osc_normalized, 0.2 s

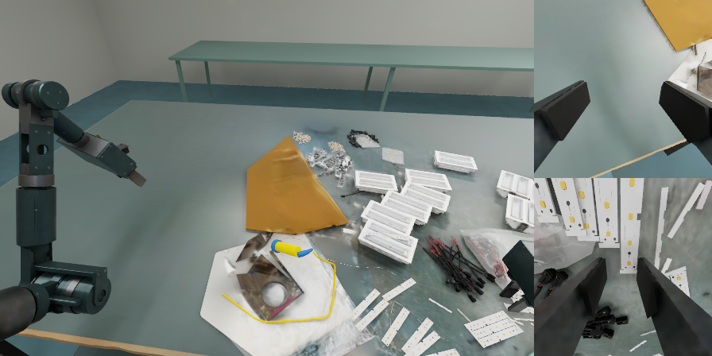R 441 -635 19, 1 0 -100, -99 15 -1, 30. L 640 373 272, 38 -20 -90, -48 -88 0, 72. Base. Camera 102 1 682, 79 1 -61, 1 -100 0

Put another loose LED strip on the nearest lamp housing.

[-0.020, 0.003, -0.026, 0.001, 0.008, 0.000, 0.24, 0.000, 0.000, 0.000, 0.000, 0.000, 0.000, -0.78, 0.000, 0.000, 0.000]
